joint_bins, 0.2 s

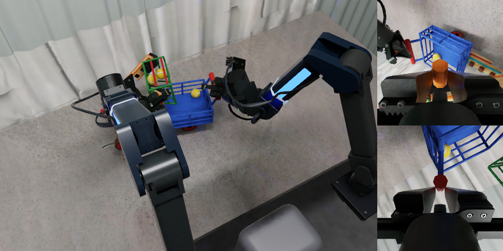R joints 26 117 51 38 27 44, 473 -115 174, 89 -7 -45, 29 84 46, 17. L joints -5 108 75 -27 40 -8, 424 101 234, 28 -68 -68, 25 73 -64, 22. Camera -169 354 1037, 51 -29 -81, -51 -86 -1

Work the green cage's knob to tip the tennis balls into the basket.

128 128 128 128 128 128 0 124 130 121 141 127 123 0
